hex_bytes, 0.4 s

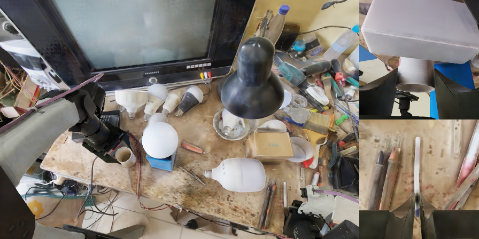R 320 609 3, 21 68 70, 97 -8 -21, 6. L -184 571 163, 15 98 -12, 55 2 84, 49. Camera 628, 0 89 45, 100 0 0

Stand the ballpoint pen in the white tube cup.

9D277069287381A511FE580080080080080080088A
